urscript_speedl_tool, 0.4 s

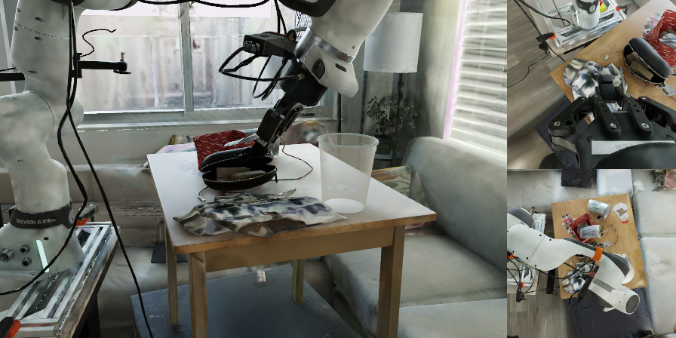R 16 191 777, -49 84 23, 39 -2 92, 32. Camera 327, 0 29 96, 100 0 0

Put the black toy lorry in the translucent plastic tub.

speedl(in_tool([-0.031, 0.082, -0.148, 0.07, -0.67, -0.20]), a=5)
rq_move(254)
